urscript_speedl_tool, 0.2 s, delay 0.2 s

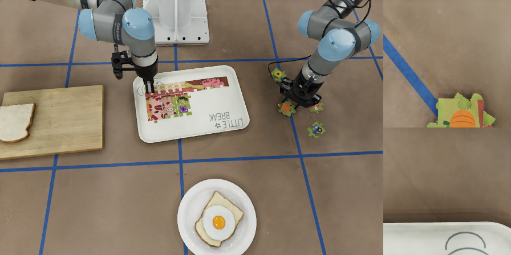R -106 811 513, -1 100 0, -18 0 98, 0. L 402 817 476, 0 100 0, -82 0 57, 44. Camera 828, 5 91 41, 100 -5 0

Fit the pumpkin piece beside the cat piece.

speedl(in_tool([0.000, 0.000, 0.000, 0.00, 0.00, 0.00]), a=5) # right
rq_move(255) # right
speedl(in_tool([-0.001, 0.001, 0.000, -0.03, -0.02, 0.00]), a=5) # left
rq_move(150) # left
